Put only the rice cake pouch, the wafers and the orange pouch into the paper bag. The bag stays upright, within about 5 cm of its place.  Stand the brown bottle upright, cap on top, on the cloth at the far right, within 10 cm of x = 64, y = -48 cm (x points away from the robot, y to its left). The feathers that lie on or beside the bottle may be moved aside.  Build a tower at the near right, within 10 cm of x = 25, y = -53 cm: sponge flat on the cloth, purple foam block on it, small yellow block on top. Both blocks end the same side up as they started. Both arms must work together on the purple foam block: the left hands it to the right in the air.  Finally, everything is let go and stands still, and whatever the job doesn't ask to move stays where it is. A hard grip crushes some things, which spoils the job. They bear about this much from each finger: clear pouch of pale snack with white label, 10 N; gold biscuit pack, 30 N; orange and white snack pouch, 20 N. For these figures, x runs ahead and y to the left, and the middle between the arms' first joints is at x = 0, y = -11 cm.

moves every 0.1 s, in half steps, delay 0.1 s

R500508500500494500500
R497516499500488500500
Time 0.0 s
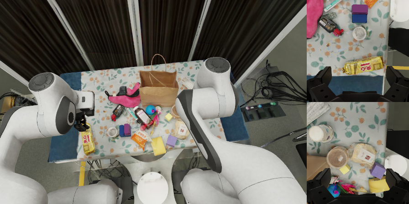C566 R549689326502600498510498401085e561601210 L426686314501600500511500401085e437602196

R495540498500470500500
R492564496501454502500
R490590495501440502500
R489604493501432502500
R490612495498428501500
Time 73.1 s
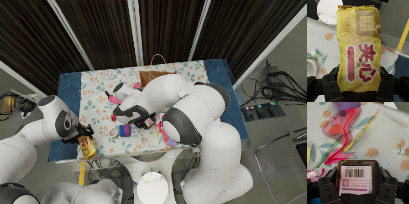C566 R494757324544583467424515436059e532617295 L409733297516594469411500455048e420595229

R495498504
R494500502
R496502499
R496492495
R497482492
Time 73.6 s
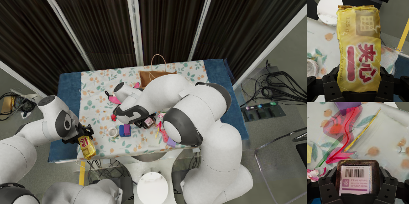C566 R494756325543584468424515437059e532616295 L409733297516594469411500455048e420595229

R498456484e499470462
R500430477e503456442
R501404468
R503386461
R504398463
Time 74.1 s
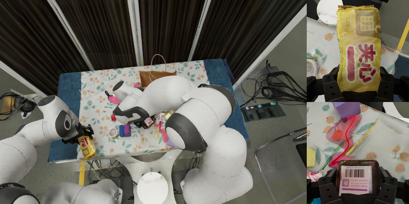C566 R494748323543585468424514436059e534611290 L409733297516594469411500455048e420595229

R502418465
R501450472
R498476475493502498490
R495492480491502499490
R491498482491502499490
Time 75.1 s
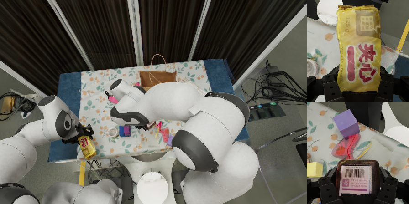C566 R495736318543584468424514436059e536604279 L409733297516594469411500455048e420595229

R496498506
R498500505
R498502505
R499504503
R498506501
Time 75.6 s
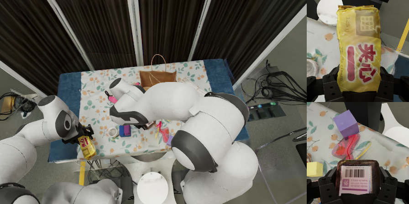C566 R494736319543584467424514436059e536604279 L409733297516594469411500455048e420595229

R497506499
R497506499
R497504499
hold
hold
hold
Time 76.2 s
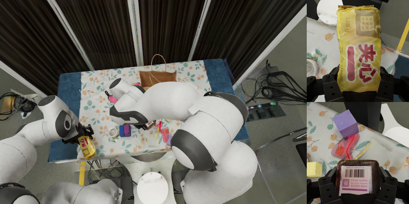C566 R494736319543584467424514436059e536605279 L409733297516594469411500455048e420595229

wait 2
R516494498503498503490
R531488497506496506490
R574470493514490514490
R617452488523486524490
R660432484530482532490
R687418476536482536490
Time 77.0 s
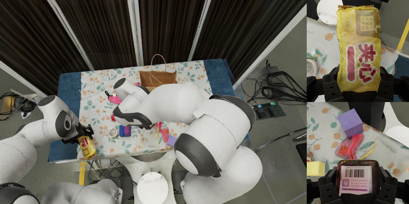C566 R500735320539587470426510433059e539602273 L409733297516594469411500455048e420595229

R695416475541480537490
R694422478542480536490
R684438492542480536490
R672452505541480538490
R660470526537480540490
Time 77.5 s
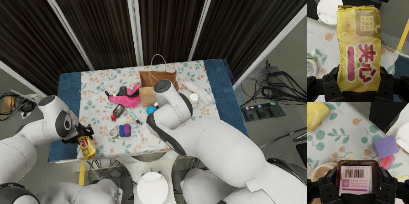C566 R531722320521597490433507426059e555594236 L409733297516594469411500455048e420595229

R651482544536480540490
R642496566533480539490
R638506583532480537490
R624516598530480536490
R614526612525482536490
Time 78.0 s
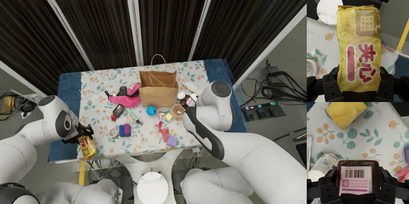C566 R558718331493599511441505419059e566597224 L409733297516594469411500455048e420595229

R597536629523480534490
R583542645520480531490
R567550648516480526490
R548542617510484511490
R540542613507484508490
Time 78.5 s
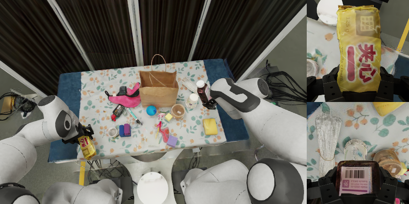C566 R574722352462589525449502414059e573596246 L409733297516594469411500455048e420595229

R524532580503488503490
R517540596507484513490
R517552613507482521490
R506564636508480529490
R505582651506478530490
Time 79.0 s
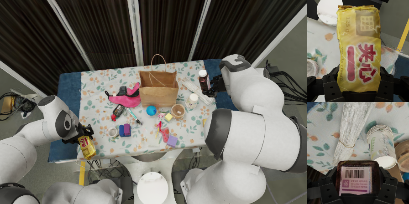C566 R574724372448581528457504410059e557601276 L409733297516594469411500455048e420595229

R496596656505478532490
R487598660505478537490
R484590663505478538490
R484580665508478542490
R492578639508484533490
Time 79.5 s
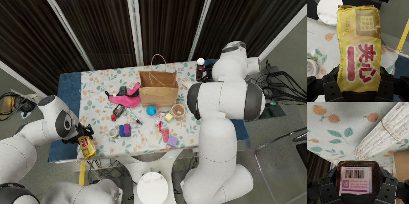C566 R569736401428565523470501405059e555625308 L409733297516594469411500455048e420595229

R500582613507488527490
R510586569502494518490
R513584538500498511490
R517562517498502507490
R517540511499504504490
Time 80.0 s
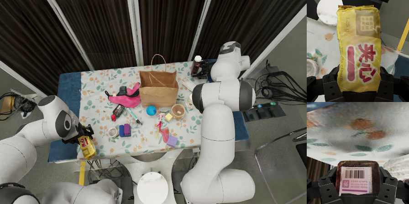C566 R566753416418555519478500402059e564648321 L409733297516594469411500455048e420595229

R518514509501504504490
R518498509501504504490
R519498506501506504490
R518498504501506504490
R520500503501506504490
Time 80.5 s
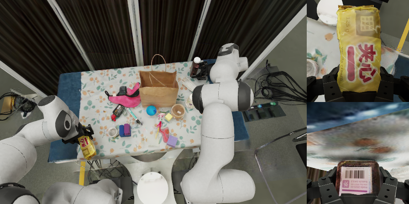C566 R565756417418554518479500402059e565653323 L409733297516594469411500455048e420595229

R520500503501506504490
R518500504501506504527
R514500504501504502527
R506500504500502500527
R499500503500500500518
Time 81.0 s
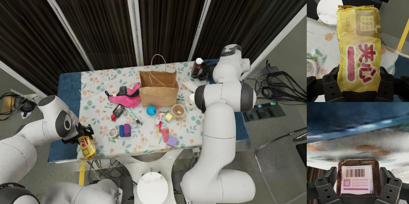C566 R569756417417553520476500403073e567653322 L409733297516594469411500455048e420595229

R494502500499500498506
R493504498
R497504497
R499504498
R501504497
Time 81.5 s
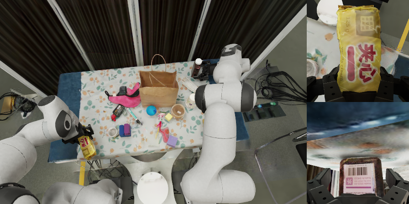C566 R568755418417552521476501403085e568653322 L409733297516594469411500455048e420595229

R501504497
R501504497
R501504497
R501504496
R501502496
R501500496
hold
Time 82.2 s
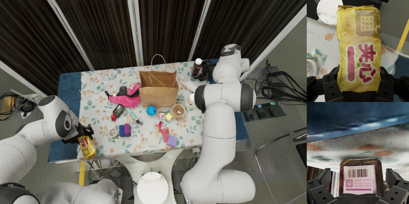C566 R568756418418553521476501403085e567653322 L409733297516594469411500455048e420595229

hold
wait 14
R509488497
R520482495
R548460487
R571440479
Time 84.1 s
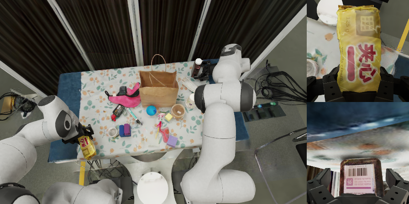C566 R569755418418554521476501403085e567652322 L409733297516594469411500455048e420595229

R575422461492504501483
R574414444483508500483
R541414419466520495484
R510416403454528491500
R481420388447534487500 L512492504499496498500
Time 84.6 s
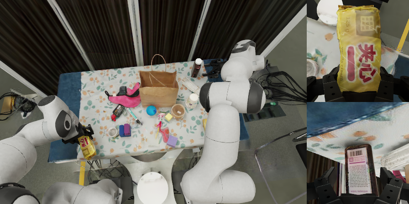C566 R582742412421557523467492406068e569642318 L409733297516594469411500455048e420595229

R466424380443538482500 L525484510496490495500
R456426377443540482500 L560462525490478484500
R456424377443540484500 L591438540484466478500
R453422381446538485500 L615416555479456471500
R451418386451536488500 L625404566475452471500
